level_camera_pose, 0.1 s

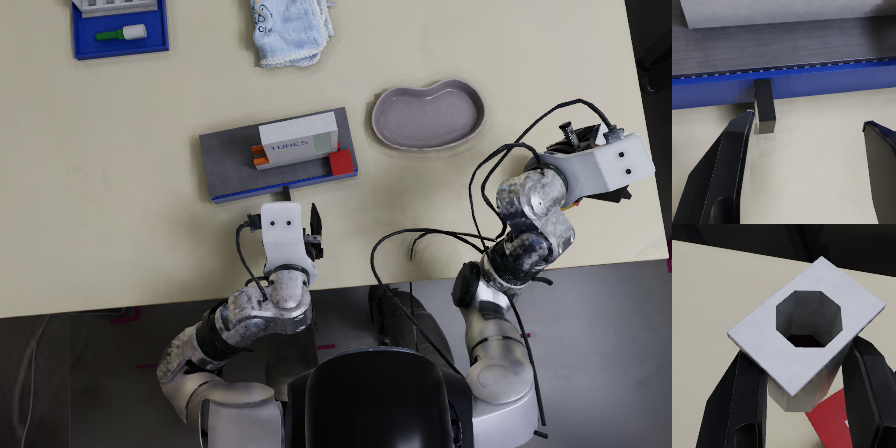R 333 730 220, 72 42 55, 46 30 -84, 26. L -56 845 151, 2 58 81, 100 -3 0, 43. Camera 921, 0 99 15, 100 0 0
R583682305572542555546530416026 L486711288502558581600497500043

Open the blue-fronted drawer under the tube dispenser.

R588682304582544536531519407000 L483719286486559579598500518043
